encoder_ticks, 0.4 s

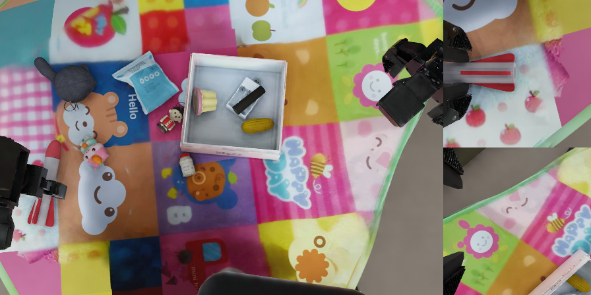R joints -64 -69 72 -109 14 5 82, 427 -318 193, 2 -1 -100, 83 56 1, 82. L joints -55 62 -74 -86 -81 -67 -25, 357 380 19, 0 -1 -100, 25 97 -1, 27. Camera 160 43 1133, 22 -2 -98, -10 -99 0
1316,1262,2869,806,2207,2108,2976,82,1419,2758,1201,1071,1123,1288,1764,27

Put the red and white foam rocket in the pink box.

1316,1262,2869,806,2207,2108,2976,82,1414,2763,1205,1062,1142,1280,1742,0
